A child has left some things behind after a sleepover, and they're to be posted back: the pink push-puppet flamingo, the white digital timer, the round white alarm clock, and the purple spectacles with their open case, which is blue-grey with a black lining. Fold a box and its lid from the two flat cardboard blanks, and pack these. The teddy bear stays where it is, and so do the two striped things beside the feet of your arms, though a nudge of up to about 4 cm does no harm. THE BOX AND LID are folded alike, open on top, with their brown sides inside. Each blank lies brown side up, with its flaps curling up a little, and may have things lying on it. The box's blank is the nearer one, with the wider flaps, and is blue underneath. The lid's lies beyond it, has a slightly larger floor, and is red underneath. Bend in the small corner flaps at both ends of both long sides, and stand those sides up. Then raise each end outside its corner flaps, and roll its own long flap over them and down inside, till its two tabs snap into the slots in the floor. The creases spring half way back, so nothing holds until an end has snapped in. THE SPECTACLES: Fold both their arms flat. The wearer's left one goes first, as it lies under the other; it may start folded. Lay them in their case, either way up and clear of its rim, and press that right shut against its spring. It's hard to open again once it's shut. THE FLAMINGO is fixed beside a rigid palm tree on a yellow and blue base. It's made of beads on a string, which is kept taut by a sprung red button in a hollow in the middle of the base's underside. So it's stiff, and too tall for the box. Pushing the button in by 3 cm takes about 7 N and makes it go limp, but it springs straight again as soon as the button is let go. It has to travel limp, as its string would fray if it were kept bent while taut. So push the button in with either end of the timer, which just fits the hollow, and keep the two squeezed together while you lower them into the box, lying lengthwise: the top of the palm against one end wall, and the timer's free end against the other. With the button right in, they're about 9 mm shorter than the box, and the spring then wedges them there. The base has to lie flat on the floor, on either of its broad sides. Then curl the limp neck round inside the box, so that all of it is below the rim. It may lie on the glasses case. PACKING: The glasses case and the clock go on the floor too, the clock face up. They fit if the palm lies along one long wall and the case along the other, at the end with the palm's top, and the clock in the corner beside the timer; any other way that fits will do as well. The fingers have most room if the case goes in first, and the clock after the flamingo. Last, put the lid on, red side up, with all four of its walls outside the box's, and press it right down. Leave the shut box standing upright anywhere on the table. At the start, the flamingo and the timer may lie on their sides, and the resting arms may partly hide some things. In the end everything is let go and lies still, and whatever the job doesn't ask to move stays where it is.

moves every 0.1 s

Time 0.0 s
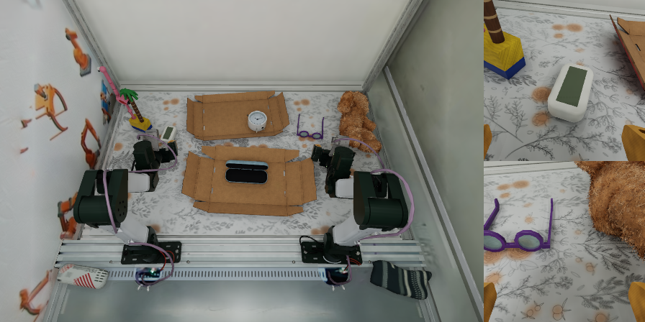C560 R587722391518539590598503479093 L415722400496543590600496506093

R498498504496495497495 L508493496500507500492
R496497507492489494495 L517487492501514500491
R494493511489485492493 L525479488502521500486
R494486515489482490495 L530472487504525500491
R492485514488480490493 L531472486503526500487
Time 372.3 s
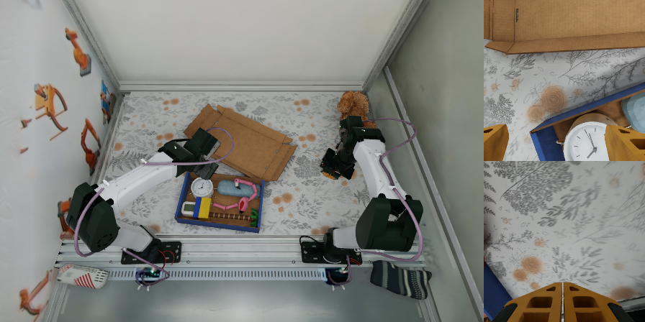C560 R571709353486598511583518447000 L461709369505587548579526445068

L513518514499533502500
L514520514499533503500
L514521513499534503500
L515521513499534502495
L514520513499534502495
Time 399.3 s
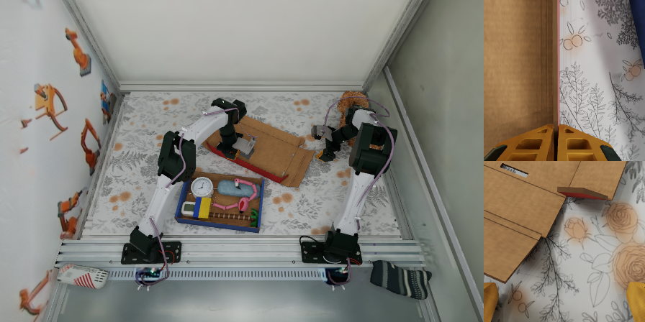C560 R576739402439579507512501599091 L490733387516596478450488414002

R501500498499501503500
R500500498
R499499498
R498499498
R499499498
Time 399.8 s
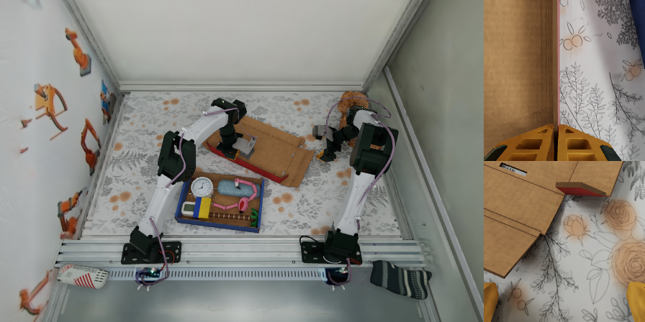C560 R576739402438578507513501599091 L490733387516596478450488414002

R499499498
R499499498
R499499498
R499499498
R499499498
R499499498
R500499498
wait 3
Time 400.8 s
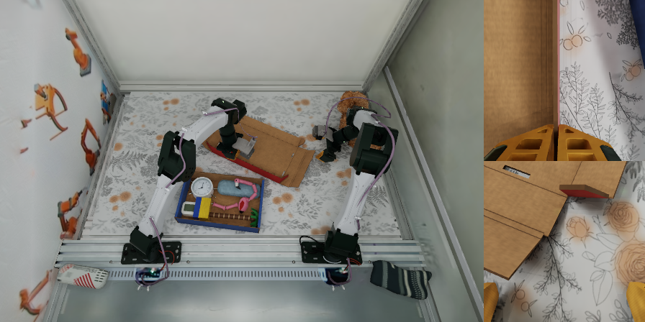C560 R576739402437577507513502599091 L490733387516596478450488414002

hold
R487500505500498501500
R475501510501496502500
R476500510501496502500
R471499512501495502500
R472499512501496502500
R474499513500497502500
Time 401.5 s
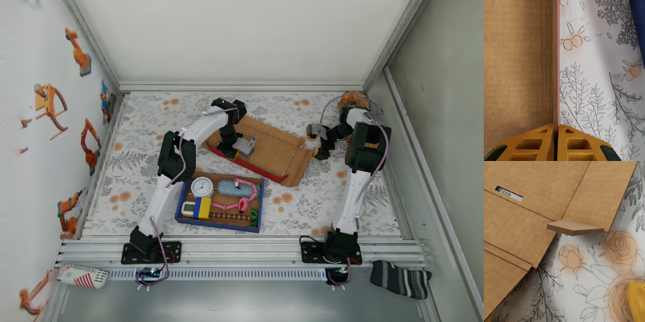C560 R570740405435576504507502600091 L490733387516596478450488414002

R474498510499494499500
R475497508497490495500
R481497504498491495500
R485497501497490492500
R484498501498489493500
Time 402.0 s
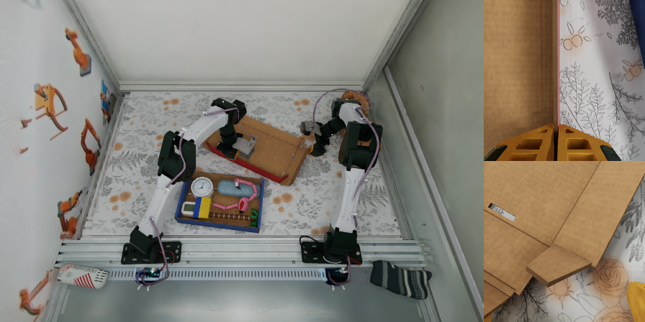C560 R565739407439579495499505600091 L490733387516596478450488414002

R483498501498489492500
R482498501499488492500
R480498502499488492500
R479498502498487492500
R481499502499490495500
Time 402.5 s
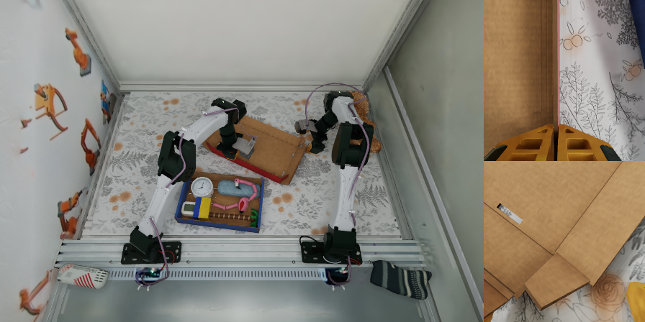C560 R563738408449584485487510599091 L490733387516596478450488414002

R483501501500493497500
R485502501501496499500
R486502501
R486502501
R486502501
R486502501
R486502501
R486502501
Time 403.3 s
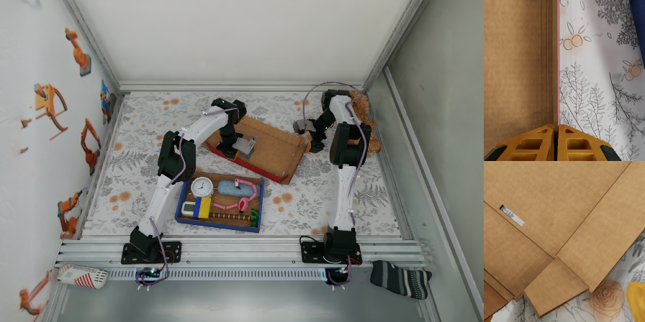C560 R562738407451585483484511598091 L490733387516596478450488414002

R487502502
R488502502
R489502503
R490502503
R491501503
R484497502 L504500500503500497499
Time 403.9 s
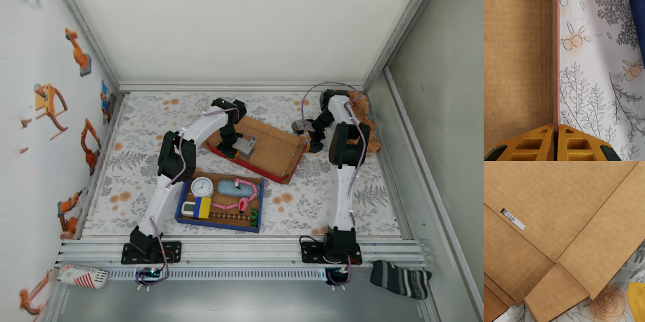C560 R561738407451585482483511598091 L490733387516596478450489414002

R478493502500498501500 L506499499505500494499
R476493497498497501500 L508499500506500494499
R476494492497498501500 L509499502505500495499
R479496486497499502500 L511498505504500495499
R483496483498500503500 L513497507504500494499
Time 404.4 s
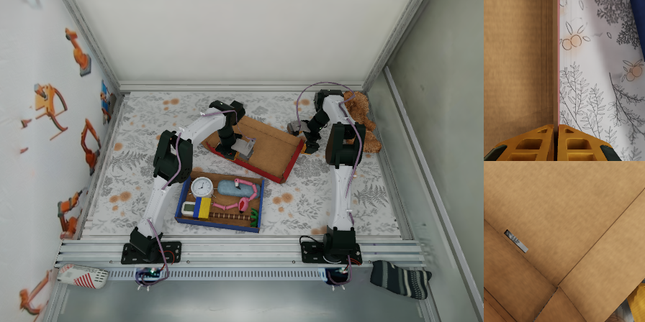C560 R556738405451585478480513597091 L490733386518596481449493414002

R487491488 L513497507504500494499
R500500500500500500500 L500500500500500500499
R500500500
hold
L502500502
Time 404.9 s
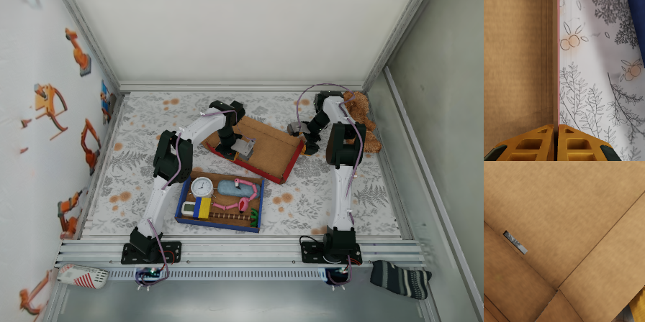C560 R556739405451584478480514597091 L490733386518596481449493414002

L502500502
L501500502
R499496500501498499500 L503500503502499499499
R499492499502497499500 L505499504502499498499
R499489498502495498500 L507499505503499498499
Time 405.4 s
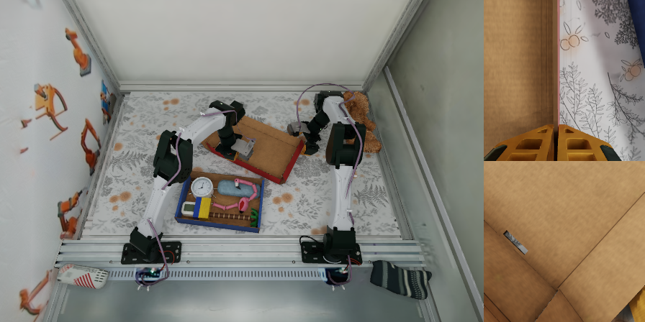C560 R556739405451584478480514597091 L490733386518596481449493414002

R499486497503494497500 L509499506503498497499
R496485492502494498500 L511498509505498496499
R494485488502495500500 L513497511506498495499
R493485486502496500500 L513497511506498495499
R492483484502496501500 L514497512506498494499
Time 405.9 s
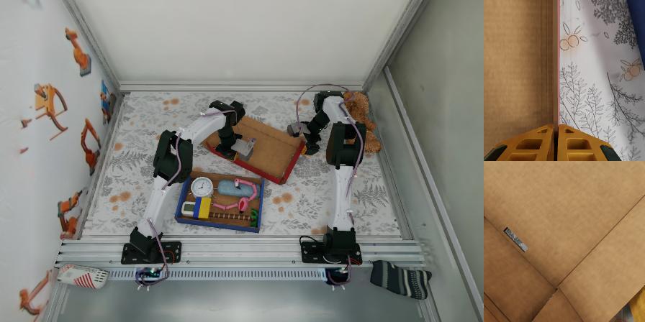C560 R557738404452585478478512597091 L490733386518596481448493415002

R491482482501497501500 L516496513507498494499
R490482482501497502500 L516496515507498494499
R489481481500497502500 L517496516508497493499
R487481480500498503500 L519495517508497493499
R486481479500498504500 L520495519509497492499
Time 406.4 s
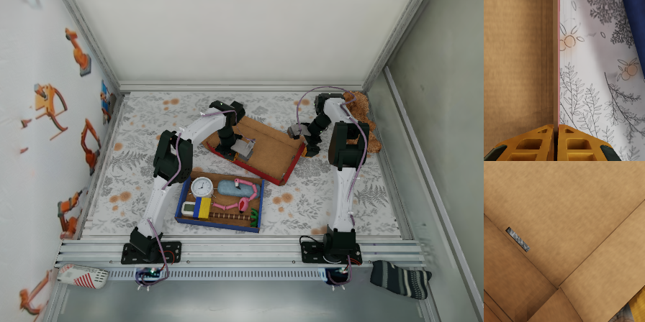C560 R557738402453586481478509597091 L490733386518596480447492416002

R486482480499498504500 L520495519509497492499
R486483483498498503500 L520495519509496492499
R487484485497498503500 L519495520509496492499
R487484485497498503500 L519495520509496492499
R487484485497498503500 L520495520509496492499
R487484485497498503500 L519495520509496492499
R487484485497498503500 L519495520509496492499
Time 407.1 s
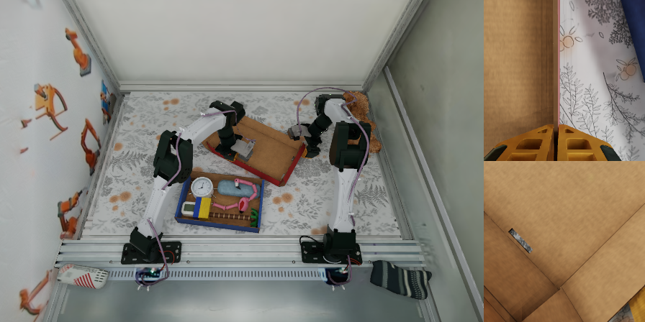C560 R556737401453586482478508597091 L490733385518596480446492416002

R487484485497498503500 L520495520509496492499
R487484486497498503500 L520495520509496492499
R488487488497498503500 L520494520509495492499
R488489489497498503500 L520495520509495492499
R488489489497498503500 L520495520509495492499
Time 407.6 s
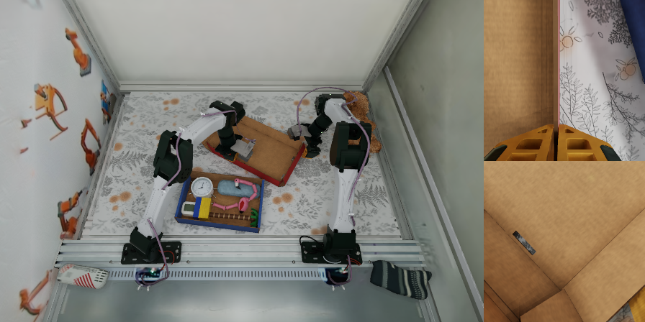C560 R556736400453586482477508597091 L490733385518596480446492416002

R484488482497499504500 L522494523510495491499
R481487476497500504500 L524493525511495490499
R481487476497500504500 L525492525512495490499
R484490483499502503500 L525492526512495489499
R487493488501504503500 L526492527512495489499
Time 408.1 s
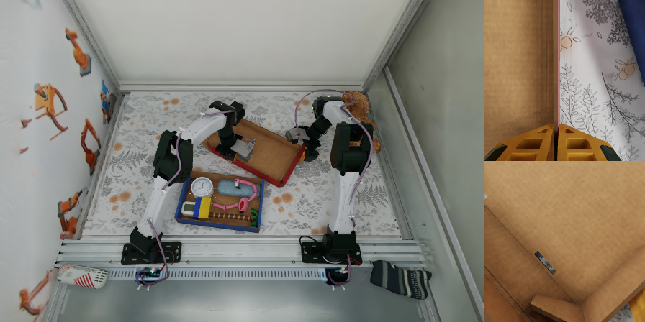C560 R553734395452585481478509597091 L490733385518596479445492417002

R486493487500504504500 L526492528512495489499
R486492489500503504500 L526492528512494489499
R484492490499502504500 L527491529513493489499
R483493489498503504500 L527491530513493488499
R482493487498503504500 L527491531513493488499
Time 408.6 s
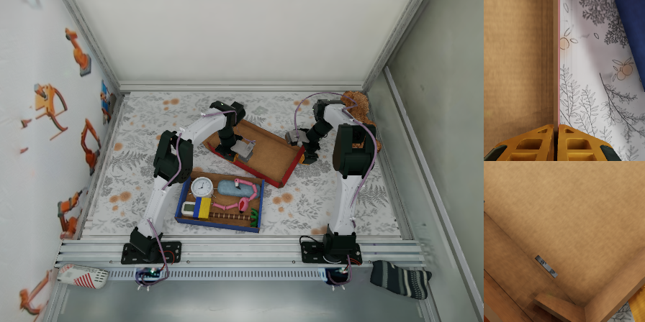C560 R552734393452586485483508598091 L490733385518596479444492417002

R481493486497503505500 L528491531513493488499
R482493487497501505500 L528491531513493488499
R483493489497500505500 L528491531513493488499
R484493490497499505500 L528491531513493488499
R484493490497499505500 L528490531513493488499
R484493490497499505500 L528491531513493488499
R484492490497499505500 L528491531513493488499
R484492490497499505500 L528491531513493488499
R484493490497499505500 L528491531513493488499
R485492489493502502500 L528491531514493488499
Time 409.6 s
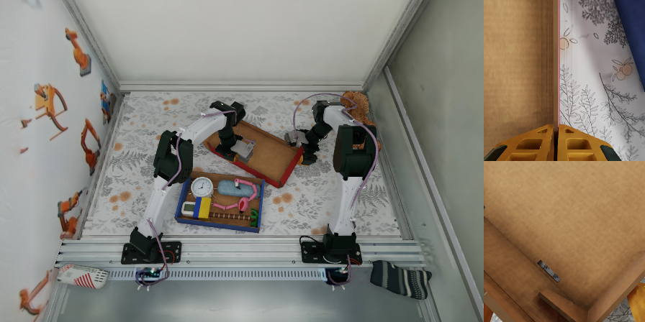C560 R552734392452586486485508599091 L490733385518596479444492417002

R486492488489505500500 L527490531514493488499
R487492488486508497500 L527490531515493487499
R488493488484509496500 L527490530515493487499
R488495489482511497500 L526490530516493487499
R489497491481512499500 L526490530515493487499
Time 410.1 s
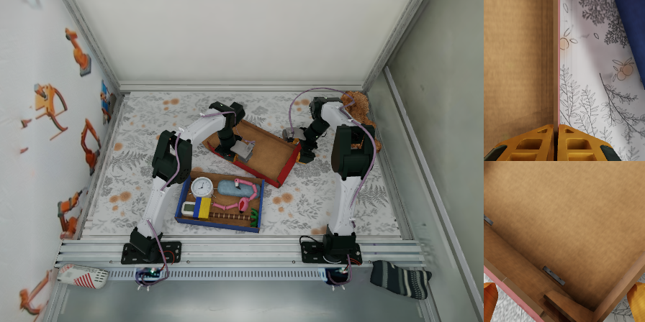C560 R550731391455587482496518598091 L490733385519596481444494417002

R489500492480512500500 L526490530515493488499
R489501492479512500500 L526490530514493488499
R488502492484514501500 L526490530514493488499
R488503492488516502500 L526490530514493488499
R487504492492517503500 L526490530514493488499
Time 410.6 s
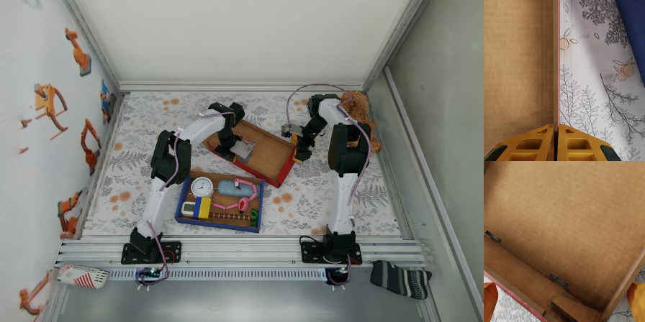C560 R549731391453585477511531594091 L490733384519596482444495417002

R487504491494517502500 L526490530513493489499
R489501492499513501500 L526490531513492489499
R491503493502508500500 L526490531513492489499
R492505493504505500500 L525490531513492489499
R493507494506503500500 L525490532513492489499
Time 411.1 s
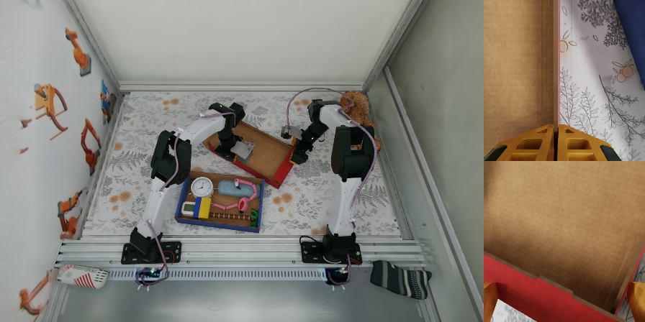C560 R548732390450586487524528593091 L490733384519596482443496418002

R493506494504501500500 L525490532513492489499
R494506495 L525490532513492489499
R494505496 L525490532513492489499
R494505495 L525490532513492489499
R494505495 L525490532513492489499
R494505495 L525490532513492489499
R494505496 L525490532513492489499
R494505495 L525490532513492489499
R498506499499505497500 L521492528513491490499
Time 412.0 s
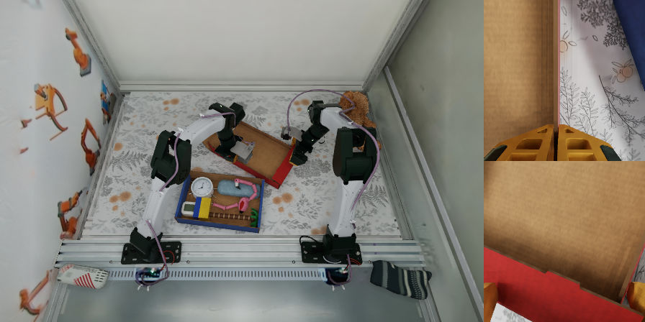C560 R547732390450586490526526593091 L490733384519596482443496418002

R502506502498510494500 L516493524513491491499
R505506506498515491500 L512495520513491492499
R510506509498518489500 L508497516512491493499
R515506512499521487500 L504498512510491495499
R520506515500523486500 L500500509508491497499
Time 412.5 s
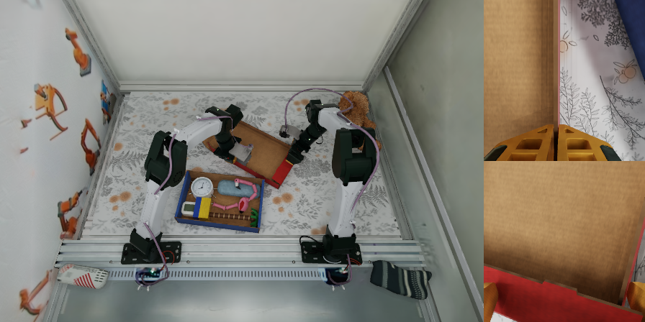C560 R547732391453588493540528587091 L490733384524596488443504418002

R524506517501525484500 L501500509506491498499
R528505520502525483500 L501500509504491499499
R528505517502527485500 L501500510503491500499
R528505514501529488500 L501500509503491500499
R527504511501531490500 L501500509503491500499
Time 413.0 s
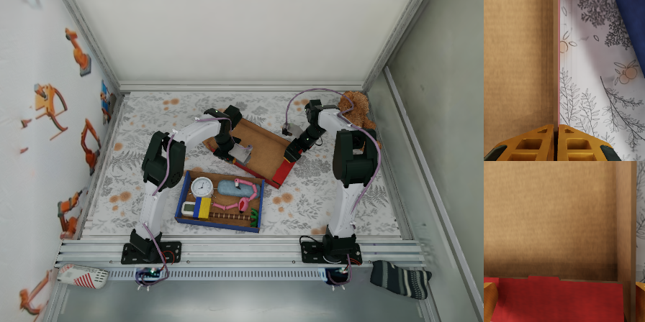C560 R550733391461592499564528572091 L490733384525596490443506418002

R527503510500532491500 L501500510503490500499
R526503508499533492500 L501500510503490500499
R527504506498534493500 L500500510503490500499
R528504504496534493500 L500500510503490500499
R528504503496534493500 L500500511503490501499
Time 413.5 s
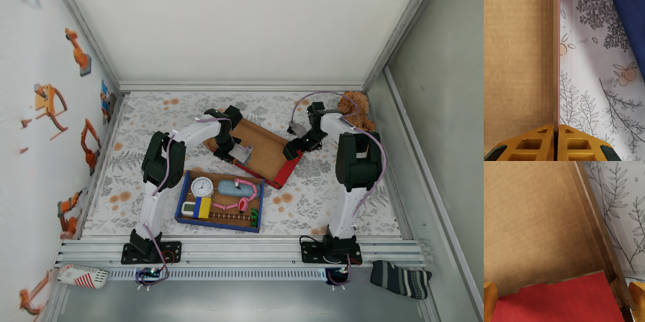C560 R552734390464593505583530547091 L490733383525596490443506418002

R527504503496534493500 L500500511503490501499
R526503502496534494500 L500500511503490501499
R518498506499533496492 L499500512503490501499
R512495510501532498492 L499500512503489501499
R508494507500532499487 L499500512503489501499
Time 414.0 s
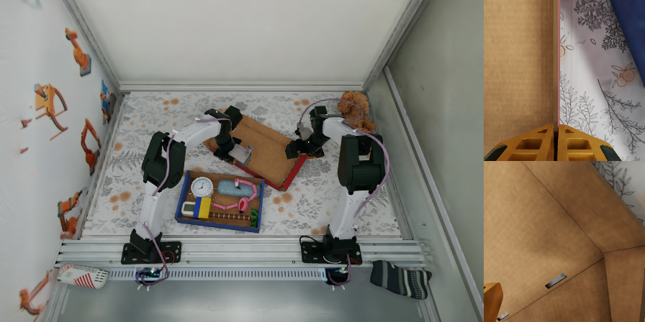C560 R556735387469595508594530513082 L490733383525596489442506419002

R506495505499532500491 L499500512503489501499
R502496502498532502486 L499500513503489501499
R499497499497532503490 L499500513503488501499
R495497498496532504486 L500500514503488501499
R491496497496531506491 L500500515503487501499
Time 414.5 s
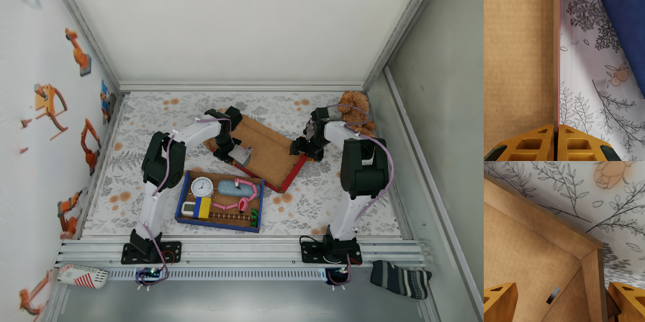C560 R558735387474595516593529479061 L490733382525596488440505420002

R488497495495530507487 L500500516504486500499
R484496494496529508491 L501500517504486500499
R484494501499521509475 L501500518504486500499
R494491515506516507479 L500500515504489500499
R498488525511511506489 L499500514504490501499
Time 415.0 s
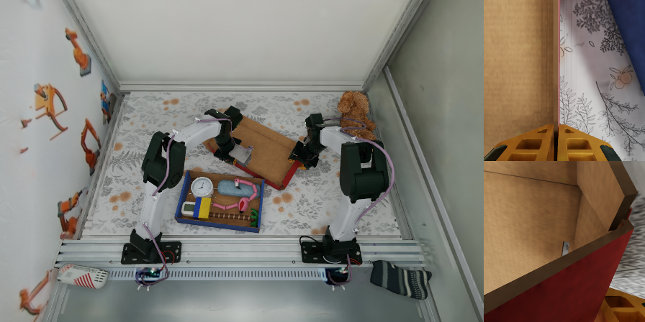C560 R552737379470595510582531453031 L490733382525596489443505418002

R496488525513506506500 L499500514504490501499
R498488527513505505500 L499500515504490501499
R500488528514504503500 L499500514504490501499
R502488528514503502500 L499500514504491501499
R503489527513503501500 L498500513504492501499
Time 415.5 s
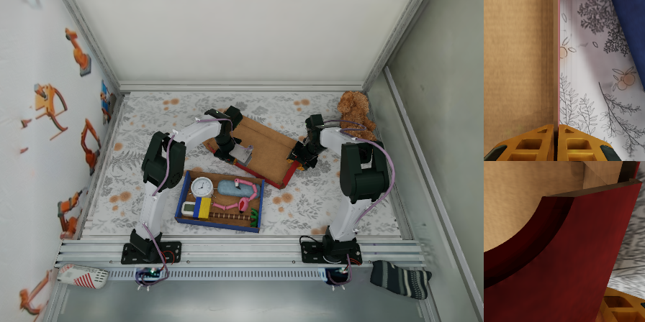C560 R550737379466594511580534451031 L491733383526596489445506417002

R503489526513503501500 L498500513504492501499
R503489526513503501500 L498500513504492501499
R503489526513503501500 L498500513504492501499
R503489526513503501500 L498500513504492501499
R503489526513503501500 L498500513504492501499
R503489525513503501500 L498500513504493501499
R503490523512502500500 L498500512504493501499
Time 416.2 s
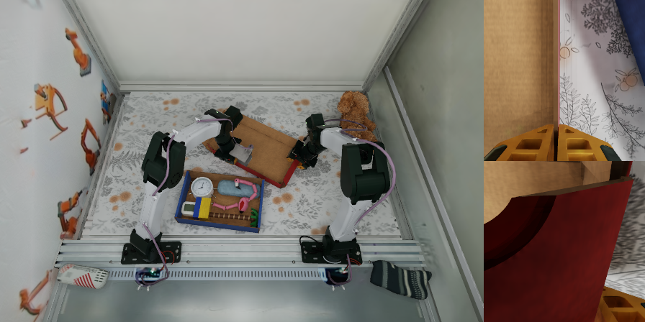C560 R550736381466593514579536451031 L491733383526596490446506416002

R502492520510502500500 L497500512504494501499
R502494519509501500500 L497500511504494501499
R503495518508501500500 L497500511504495501499
R503495518508501500500 L497500511504495501499
R502495518508501500500 L497500511504495501499
R502495517508501500500 L497500511504495501499
R502495518508501500500 L497500511504495501499
R502495517508501500500 L497500511504495501499
R502495518508501500500 L497500511504495501499
R502495517508501500500 L497500511504495501499
R502495517508501500500 L497500511504495501499
R502495517508501500500 L497500511504495501499
R502495517508501500500 L497500511504495501499
R502495517508501500500 L497500511504495501499
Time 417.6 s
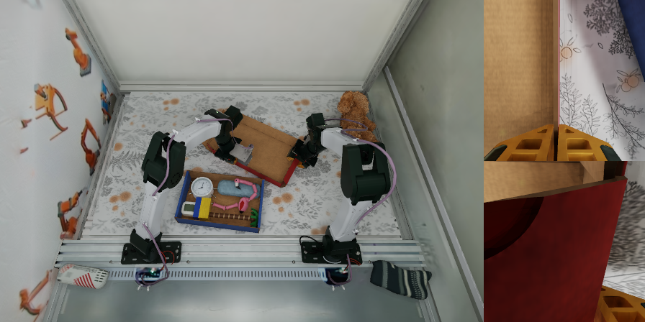C560 R550735382466593516579538452031 L491733383526596490447506415002

R501495516508501500500 L497500511504495501499
R501495514506501500500 L497500510504495501499
R501496511505501499500 L496500510504496501499
R501497509504501499500 L496500510503497502499
R501497509504501499500 L496500509503497502499
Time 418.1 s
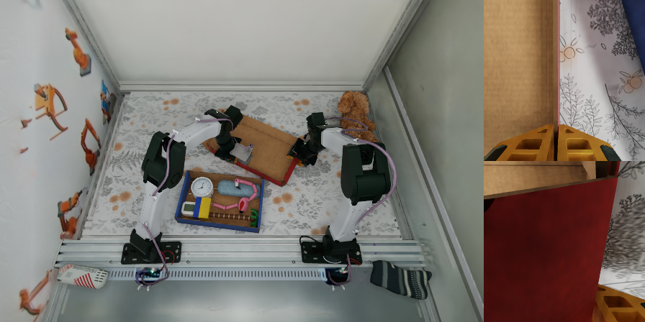C560 R550735383466592518579539452031 L491733384527596491448506415002

R501496506501501494511 L496500510504497501499
R500495503498502489511 L497500511504497501499
R501494500495502484519 L497500510504497501499
R501494497493502480513 L496500510504497501499
R505483496493500480509 L496500510504497501499
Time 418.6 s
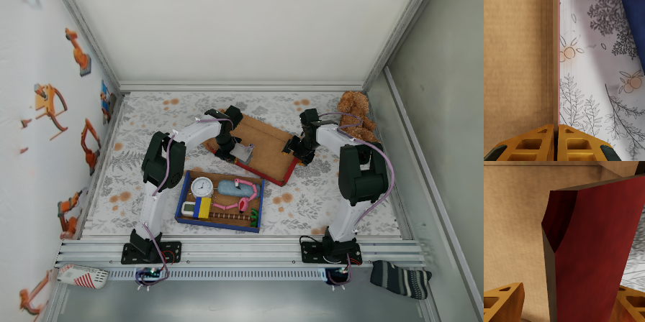C560 R548731384475595517582530452054 L491733384527596491448506415002

R511474495493499480500 L496500509503497502499
R514466495494497481505 L496500509503497502499
R516462494495495480500 L496500510504497501499
R518476493496489484500 L497500511502497502499
R522490491497483487500 L497500511500497504499
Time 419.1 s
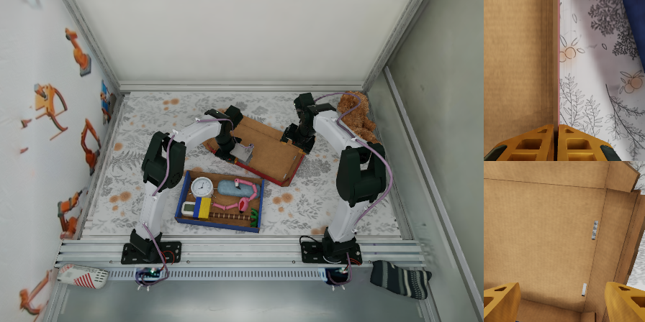C560 R548717387485597519588521458059 L491733384526596490448506415002

R524502490497478489505 L497500512498497505499
R523503493499475491505 L497500512497497505499
R522503496501474493505 L496500511496497505499
R520503497502473495500 L495500510496497506499
R517503497502472496500 L494500510496496506499
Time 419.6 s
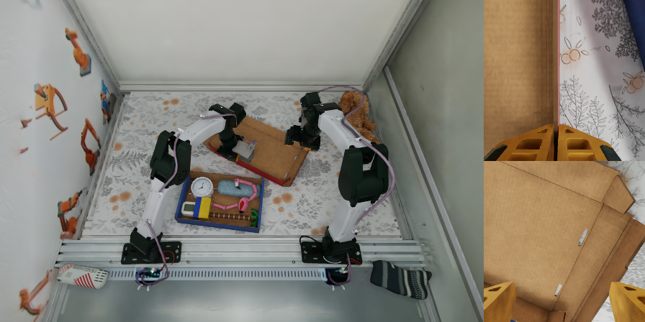C560 R553717388484597518597519485066 L492733385522596484448498415002

R515504497502472497500 L493500510496496506499
R513504499502472498500 L493500509498496505499
R513505500502472498500 L492500508499496504499
R512505501503471499507 L492500508501496503499
R512505502503471499507 L492500508501496503499
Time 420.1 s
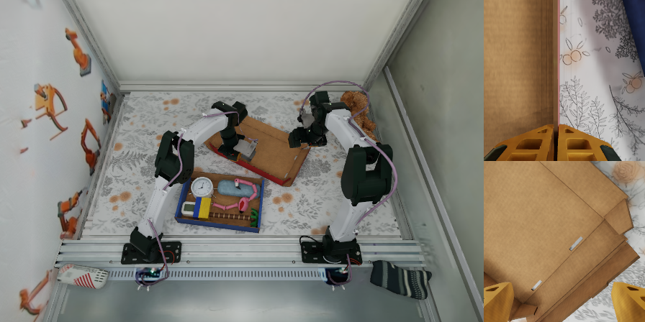C560 R556716389477596518596520517070 L493733385521596480448494415002

R511506503503471499505 L492500508501496503499
R511506504503471499500 L492500508501496503499
R510507505502471499500 L492500508501496503499
R510509504501471499500 L492500508501496503499
R510513502499471499505 L492500508501496503499
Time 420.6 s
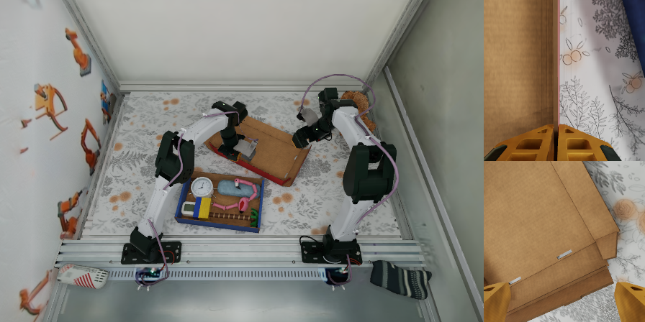C560 R558714394469593521585517550074 L493733385520596480448493415002

R510515499498471500505 L494500507501497503499
R511515498498471500505 L494500506501497503499
R510514497497471500500 L494500506502497503499
R510514496497471500500 L494500506502497502499
R509514496497471500500 L494500506502497502499
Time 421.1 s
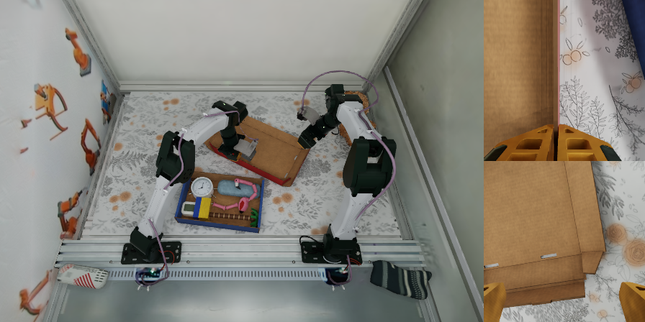C560 R561714398463591517564512576080 L493733385520596479448492415002

R509515493496472501505 L494500506502497502499
R509515493496472501505 L494500506502497502499
R509515492496472501505 L494500506502497502499
R509515492496471501500 L494500506502497502499
R509515491495471501500 L494500506502497502499
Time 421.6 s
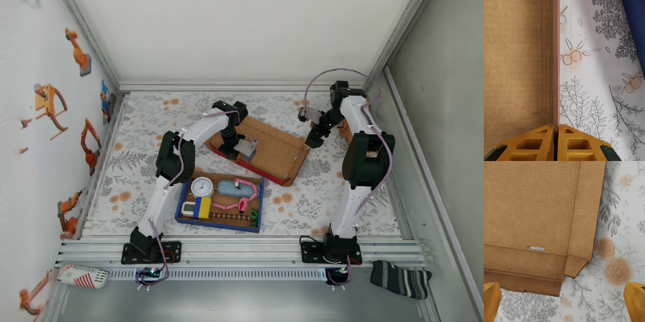C560 R563713401458590512537505593086 L493733385520596479448492415002

R509515491495471501500 L494500506502498502499
R509515489494471502505 L494500506502498502499
R509515488493471502505 L494500506502497502499
R507526489492473502500 L494500506502497502499
R505536490490475503500 L494500506502498502499
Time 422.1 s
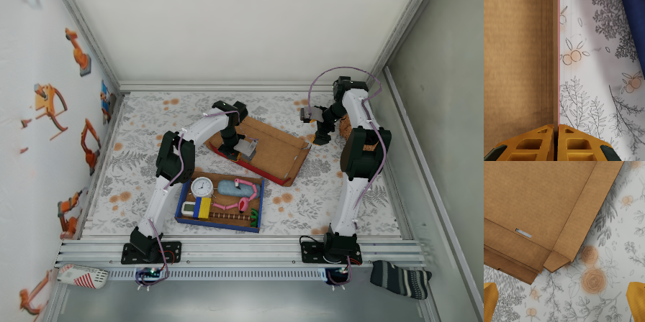C560 R565714405456590504505498600091 L493733385520596479448492415002

R503545491489476503500 L494500506502498502499
R503545492489478503500 L494500506502497502499
R503536489489483502500 L494500506502497502499
R500530485489488502500 L494500506502498502499
R499527483488492501500 L494500506502498502499
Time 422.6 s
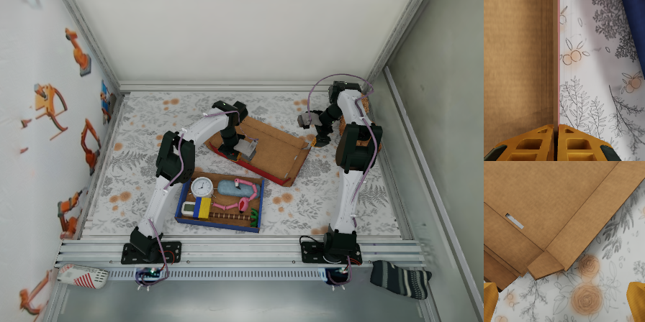C560 R565723407455589495484497599091 L493733385520596479448492415002

R498530484488494501500 L494500506502498502499
R498530485488495500500 L494500506502498502499
R498531485487496500500 L494500506502498502499
R498531485488496500500 L494500506502497502499
R498533486488496500500 L494500506502497502499
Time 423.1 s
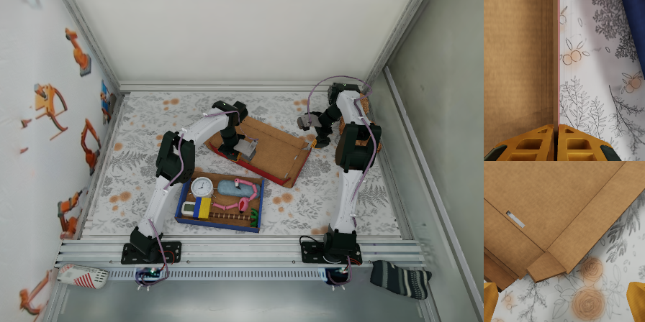C560 R565725407455589493482498598091 L493733385520596479448492415002

R497533486488496500500 L494500506502498502499
R496535486488496500500 L494500506502498502499
R496533486488497500500 L494500506502498502499
R496531486488497500500 L494500506502497502499
R496529486489497500500 L494500506502498502499
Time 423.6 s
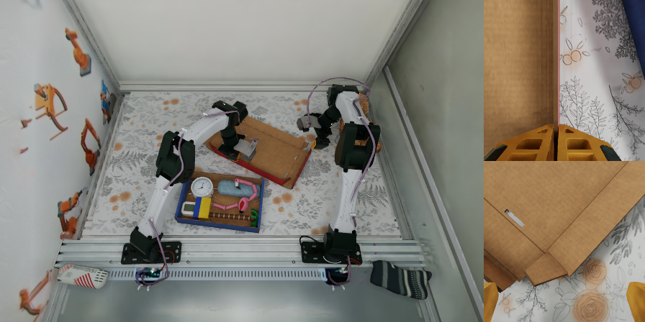C560 R565727407455589492481499598091 L493733385520596479448492415002

R496528486489497500500 L494500506502498502499
R496528486489497500500 L494500506502497502499
R496528486489497500500 L494500506502497502499
R496528486489497500500 L494500506502498502499
R496527486489497500500 L494500506502498502499
R496528486489497500500 L494500506502498502499
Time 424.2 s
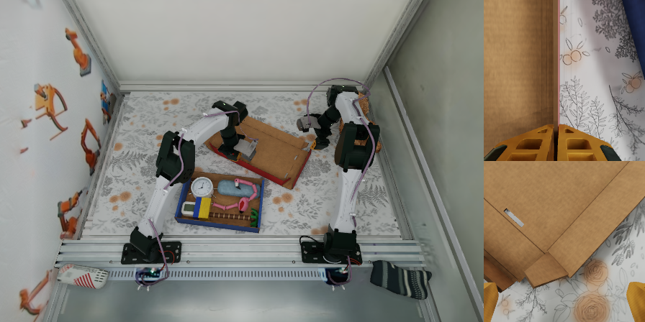C560 R565729407454589491481500598091 L493733385520596479448492415002

R496525487490497500500 L494500506502498502499
R496520487491497499500 L494500506502498502499
R496519487491497499500 L494500506502497502499
R497518487491498499500 L494500506502498502499
R497519487491498499500 L494500506502498502499
